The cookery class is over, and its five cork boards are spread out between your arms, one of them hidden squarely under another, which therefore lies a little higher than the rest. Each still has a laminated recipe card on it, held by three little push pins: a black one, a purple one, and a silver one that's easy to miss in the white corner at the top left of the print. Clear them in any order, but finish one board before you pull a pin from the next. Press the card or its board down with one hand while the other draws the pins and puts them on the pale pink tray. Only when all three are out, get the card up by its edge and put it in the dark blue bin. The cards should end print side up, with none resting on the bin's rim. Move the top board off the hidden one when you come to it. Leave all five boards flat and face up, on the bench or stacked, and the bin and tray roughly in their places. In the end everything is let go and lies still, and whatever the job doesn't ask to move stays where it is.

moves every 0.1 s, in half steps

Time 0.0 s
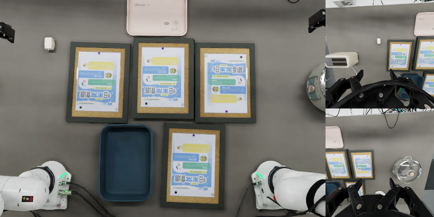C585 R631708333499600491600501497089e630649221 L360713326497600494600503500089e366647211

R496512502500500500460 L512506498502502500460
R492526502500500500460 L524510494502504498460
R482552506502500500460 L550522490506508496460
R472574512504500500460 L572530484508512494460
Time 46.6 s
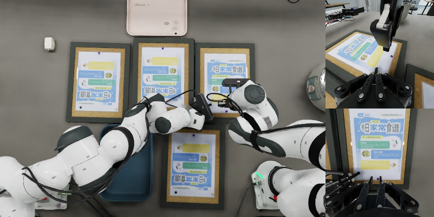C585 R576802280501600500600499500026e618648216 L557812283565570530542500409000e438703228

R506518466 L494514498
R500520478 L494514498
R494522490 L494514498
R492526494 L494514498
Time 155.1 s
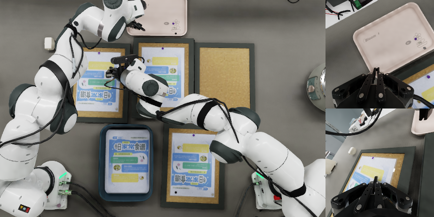C585 R433811327441570539580550532000e564730247 L461807380508599515589500453009e402708268

R504520500 L524506506
R504520500 L522502502
R504520500 L522498500
R504520500 L522498498
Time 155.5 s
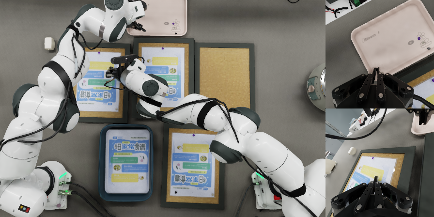C585 R433811327441570539580550532000e564730247 L461811381508599515589500454009e402712269

R504520500 L522498498
R504520500 L520500498
R504520500 L520498500
R504520500 L522494500
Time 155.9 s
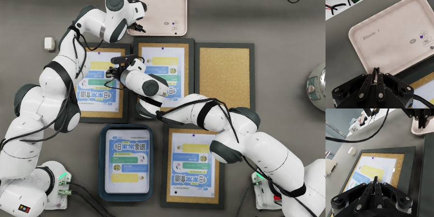C585 R433811327441570539580550532000e564730247 L461814380508599515589500454009e402714269

R504520500 L522488502
R504520500 L522484502
R504520500 L522484500
R504520500 L522484500
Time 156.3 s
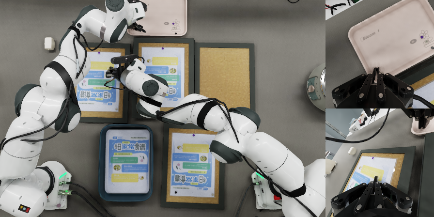C585 R433811327441570539580550532000e564730247 L461814381508599515589500454009e402715269

R504520500 L522484500
R504520500 L518486498
R504520500 L512490498
R504520500 L506494498
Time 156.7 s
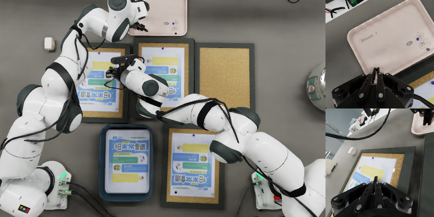C585 R433811327441570539580550532000e564730247 L464812381508599515588500453009e403716269

R504520500
R504520500
R504520500
R504520500
